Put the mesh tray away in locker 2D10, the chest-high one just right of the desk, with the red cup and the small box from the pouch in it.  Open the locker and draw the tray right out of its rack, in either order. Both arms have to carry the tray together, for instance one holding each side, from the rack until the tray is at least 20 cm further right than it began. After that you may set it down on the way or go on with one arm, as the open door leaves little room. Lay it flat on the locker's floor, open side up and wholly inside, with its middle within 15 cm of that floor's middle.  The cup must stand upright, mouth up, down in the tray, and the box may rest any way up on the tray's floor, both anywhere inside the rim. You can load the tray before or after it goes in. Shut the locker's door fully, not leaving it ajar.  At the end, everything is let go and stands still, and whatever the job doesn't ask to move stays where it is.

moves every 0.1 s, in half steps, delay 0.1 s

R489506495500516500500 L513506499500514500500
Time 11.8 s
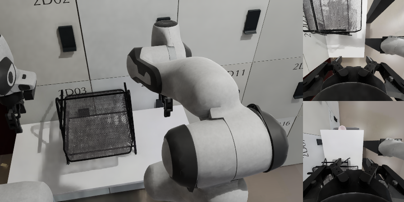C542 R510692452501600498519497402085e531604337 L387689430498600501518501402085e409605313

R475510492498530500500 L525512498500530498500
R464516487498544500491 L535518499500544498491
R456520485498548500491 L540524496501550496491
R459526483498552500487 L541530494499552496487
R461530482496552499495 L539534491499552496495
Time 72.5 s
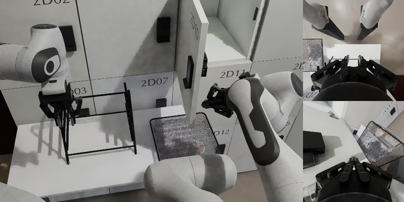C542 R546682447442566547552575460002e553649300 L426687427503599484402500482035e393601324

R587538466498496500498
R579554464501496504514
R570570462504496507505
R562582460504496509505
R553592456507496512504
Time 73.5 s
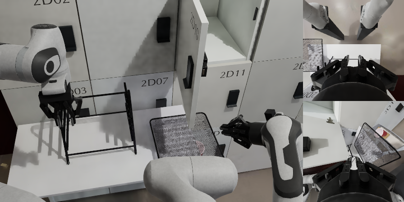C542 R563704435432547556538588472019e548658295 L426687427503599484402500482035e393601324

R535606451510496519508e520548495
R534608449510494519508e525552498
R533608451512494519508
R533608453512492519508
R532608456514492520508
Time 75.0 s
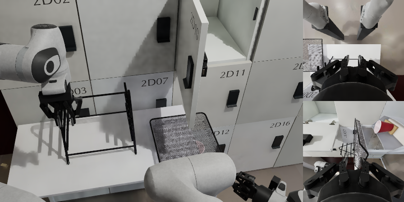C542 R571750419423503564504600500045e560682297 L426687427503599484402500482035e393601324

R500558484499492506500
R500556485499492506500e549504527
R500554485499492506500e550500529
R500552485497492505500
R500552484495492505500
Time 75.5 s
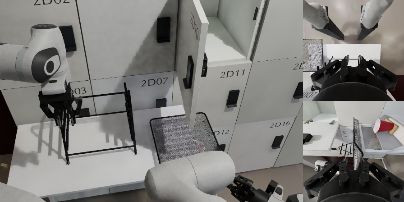C542 R570755419423500564502600503045e564683299 L426687427503599484402500482035e393601324

R501550482495492503500
R503548480495494503500e545492528
R502542482495494503500e539490524
R503540480495494503500
R503536480494492500500
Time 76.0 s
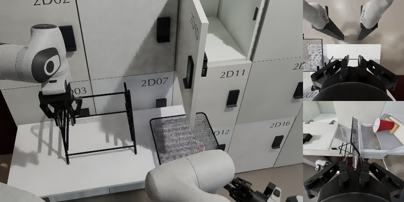C542 R569758419423497564500600504045e567684301 L426687427503599484402500482035e393601324

R505532479492494500500
R505530479492494500500
R505530479492494500500
R505530479492494500500
R505530479492494500500
R503530478492494500500
R503528478492494500500
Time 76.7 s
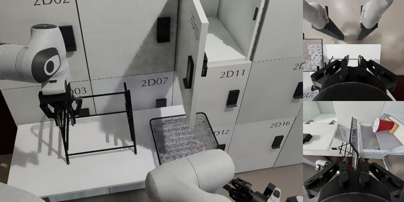C542 R569759419423497564500600504045e568684302 L426687427503599484402500482035e393601324

R501518482494492499500
R498510485496494499500
R496508484496494499500
R496506484498494500500
R496506484498494500500
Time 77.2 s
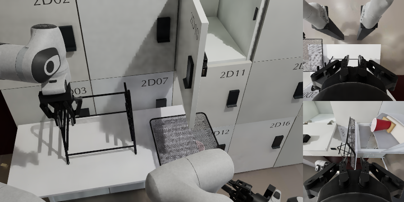C542 R570762418422498563499600502045e570684303 L426687427503599484402500482035e393601324

R496506484498494500500
R498506485496494499500
R498506485496494499500
R497506487
R497506487
R497506487
R497504487
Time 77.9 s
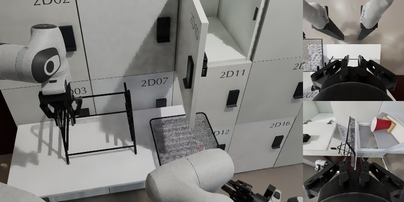C542 R570762418422498562499600502045e570684303 L426687427503599484402500482035e393601324

R497504487
R495504486
R497504487
R477504500
R460504512
R442504526
R431502536
R432502539e513482507
R438502534e515480508
R445504529
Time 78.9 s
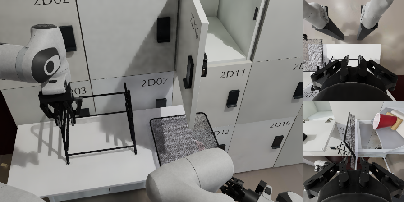C542 R562762424421497562498600502045e572685304 L426687427503599484402500482035e393601324

R450502526
R463500515
R476500506
R486500498497502495460
R491502494497502495460
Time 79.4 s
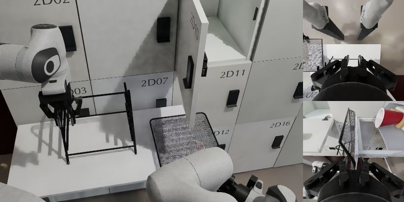C542 R556762428421497561498600502044e574685305 L426687427503599484402500482035e393601324

R491502494497502495460e502478500
R489500493497500497470e502476500
R491500494497500497485
R489498493497500497494
R489498493497500497494
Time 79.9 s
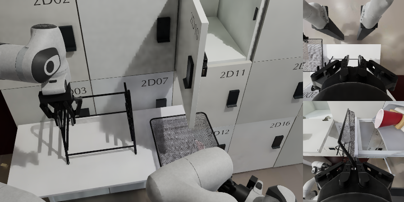C542 R556763428421497562498600503006e574685305 L426687427503599484402500482035e393601324

R489498493497500497494
R489498493
R489498493
R489498493
R491498494
R495494497
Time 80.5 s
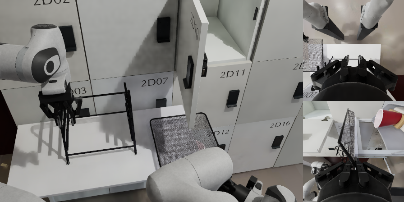C542 R555763428422498562499600502006e574683305 L426687427503599484402500482035e393601324

R499488498500498500494
R504472501503500503494
R508458502507502506494
R532438512510504511494
R554418522511504513494e500492500
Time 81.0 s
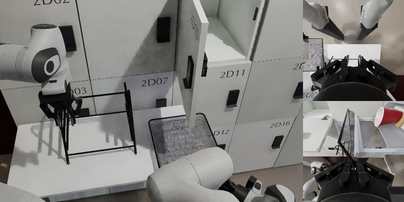C542 R554762427421499562499600501006e574681305 L426687427503599484402500482035e393601324

R577420532512504511494e514500510
R591434533510500509494
R598452535506498508494
R578470526504496509494
R581474531504496509494
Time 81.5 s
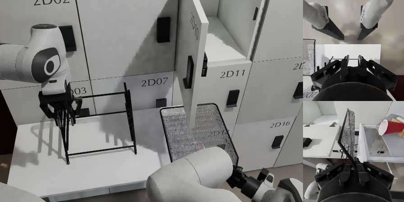C542 R565752432424496564498600504006e576678307 L426687427503599484402500482035e393601324

R584472536505496512494e542526539
R597466541507498512494e546528545
R580470535507498512494
R584470536508498510494
R586468536507498512494
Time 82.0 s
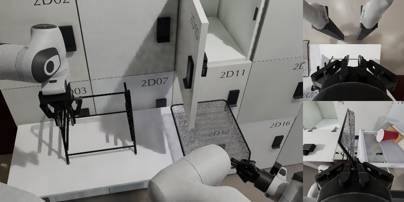C542 R579751437423497564499600503006e584677315 L426687427503599484402500482035e393601324

R598464537507500514494e536532544
R581466531507500514494e530528537
R582460535507500514494
R582452535507498514494
R590442537507498514494
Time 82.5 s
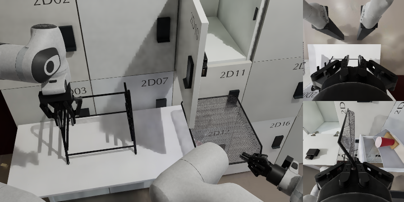C542 R592748443423497564499600504006e590676322 L426687427503599484402500482035e393601324

R581408539507500514494e521504530
R570378541507500514494e512488518
R545352534505500514494
R525338525503498511494
R510332517501498511494
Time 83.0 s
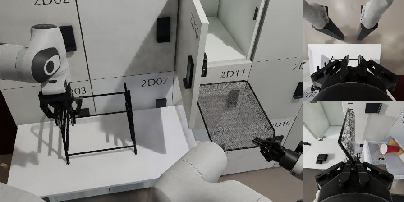C542 R602735451423495564498600506006e594673327 L426687427503599484402500482035e393601324

R499330510499498510494
R496342501499498510494e468460463
R499356498500500508494e467472461
R504388493502504509494
R511412490503506511494
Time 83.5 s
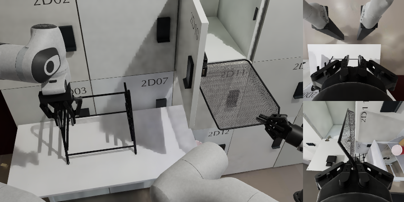C542 R601707457421496561498600504006e591661326 L426687427503599484402500482035e393601324

R516442487505506514494
R518458486505506514494
R520466486505506512494
R522468487505506512494
R522468487505506512494
R522468487505506512494
R522466487505506512494
R522466487505506512494
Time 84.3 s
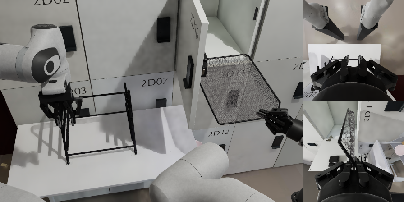C542 R600702457421496561498600504006e590659325 L426687427503599484402500482035e393601324

R519470488506504510494
R515470489504504509494
R513472491504502509494
R512472493506502510494
R512472493506502508494
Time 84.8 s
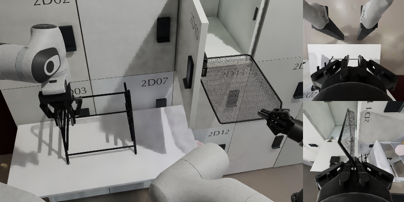C542 R601701457422495562497600504006e589659324 L426687427503599484402500482035e393601324

R509472504506502508494
R508472517506502508494
R503472546506502508494
R498472572506502510494
R498474574506502510494
R497474584506502510494
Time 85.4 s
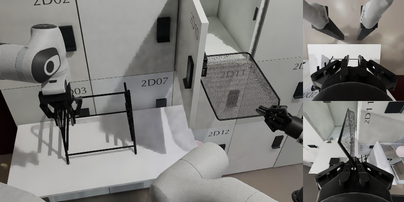C542 R600701462422496563497600503006e591659327 L426687427503599484402500482035e393601324

R498474588508502510494
R504472592508502510494
R510470573510502511494
R516470576510502511494e534568537
R519468581511504513494e535574542
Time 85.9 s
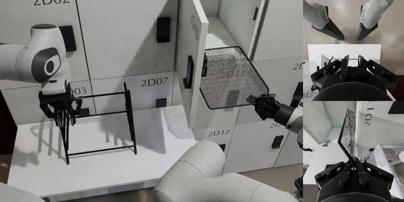C542 R594701477422499562499600501006e597659337 L426687427503599484402500482035e393601324

R520468592511504515494
R522468578511504515494
R520470584511502515494
R519470587511502515494
R519470598511504515494
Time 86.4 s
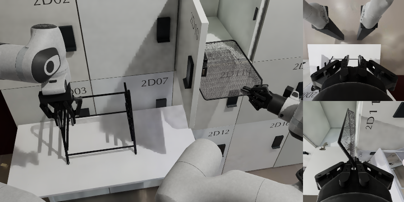C542 R592701491422499562500600501006e601662346 L426687427503599484402500482035e393601324

R521470582511504515494
R520470585510504517494
R519470587510504517494
R520472598510504517494e520556575
R522472582508504517494e515548564
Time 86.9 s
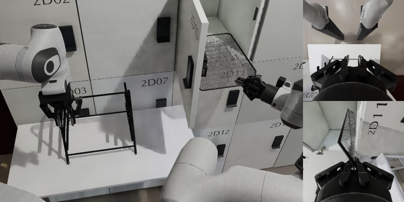C542 R589701506422499562500600502006e604664358 L426687427503599484402500482035e393601324

R521476586508504517494
R519480589507504514494
R519484598507504514494
R522486576506504516494
R521490582508504517494
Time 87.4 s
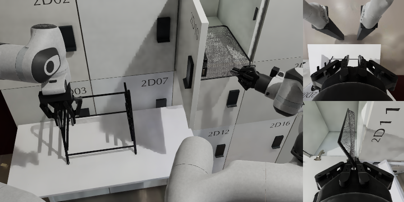C542 R586699520422499562501600503006e606665370 L426687427503599484402500482035e393601324

R522492582508504518494
R526494568506504518494e500546564
R526500567504504516494e498540564
R526506560503502513494
R525506554504502509494
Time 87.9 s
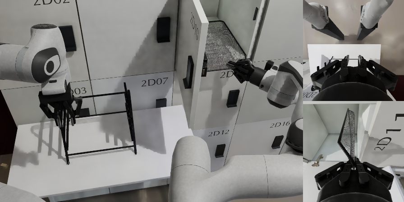C542 R584700532422497562499600503006e605668381 L426687427503599484402500482035e393601324

R526512537504502509494
R527514525502502509494
R530516514502502507494e499522520
R531512508502502509494e498520514
R529510507502502507494
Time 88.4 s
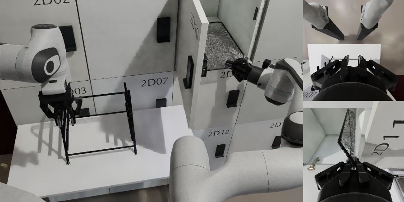C542 R584703537422500562500600501006e605668387 L426687427503599484402500482035e393601324

R525508506503500505494
R521508505503500503494
R521508507504498501494
R519510505
R519510505
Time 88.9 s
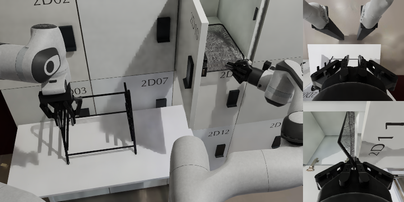C542 R585705537422500563500600500006e605669388 L426687427503599484402500482035e393601324

R519508505
R519508505
R519508505
R519508505
R520508503
R520508503
R518508502
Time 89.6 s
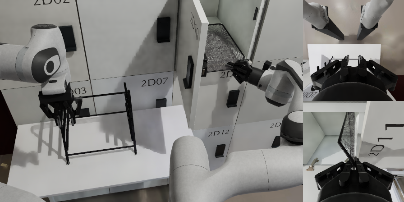C542 R585705538422500562501600501006e604669388 L426687427503599484402500482035e393601324

R516506504
R516506502
R516506502
R516506502
R516506502
R516506502
R514506503
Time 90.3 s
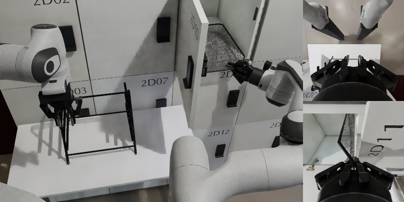C542 R586706538422500562501600501006e604669389 L426687427503599484402500482035e393601324

R510504502
R505504503
R503504505
R503504505
R503504505
R501504504
R501504502
R501502502
R501502502
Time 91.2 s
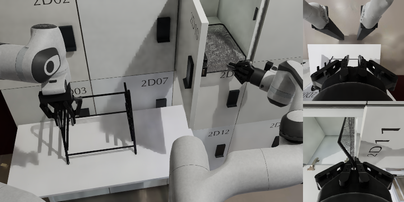C542 R587706538421500562500600501006e604669389 L426687427503599484402500482035e393601324

hold
R501502502500502502533
R501500502500502502533
R501500502500502502533
R501500502500502500521
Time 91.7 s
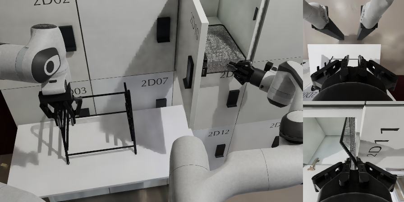C542 R587706538422499562500600501023e604670389 L426687427503599484402500482035e393601324

R500500502500502500510
hold
hold
hold
hold
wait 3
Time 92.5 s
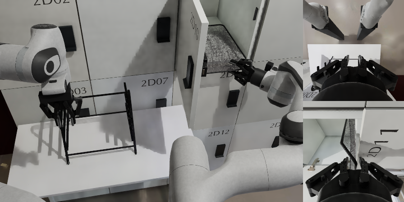C542 R588706538422499562500600501038e604670389 L426687427503599484402500482035e393601324

R519500480
R543502461
R556502450
R570502435
R576504427
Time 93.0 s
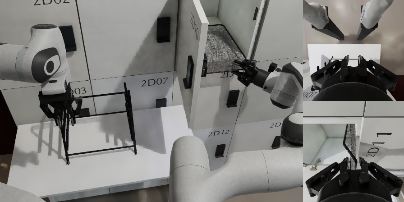C542 R591706536423499564500600502038e605670388 L426687427503599484402500482035e393601324

R569506433
R565518430490494498500
R561526429484494496500
R546526441483492496500
R519544449468492494500
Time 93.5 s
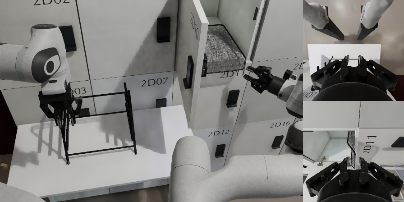C542 R604707525424497565499600502038e606670380 L426687427503599484402500482035e393601324

R495562455454492493500
R475578459443490490500
R468586457437490488500
R466588456434490485500e484420513
R468588457432492483500
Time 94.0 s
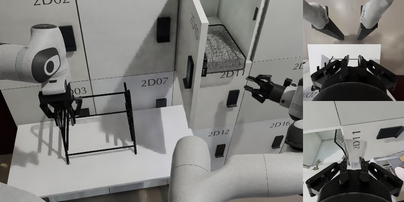C542 R605718519422510561498598481038e606668380 L426687427503599484402500482035e393601324

R471588453433494481500
R473588452433494481500
R474590448433494481500
R476588448432494483500
R475588450432496483500
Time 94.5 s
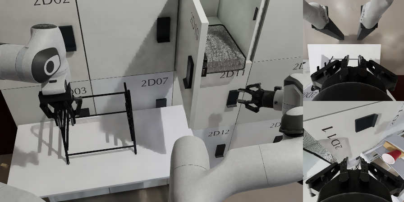C542 R598734515420533550504586449038e604661385 L426687427503599484402500482035e393601324

R475588450433496481500
R474586454433496481500
R472584456435496481500e474462553
R487558462451498483500e479468536
R488554468454498484500
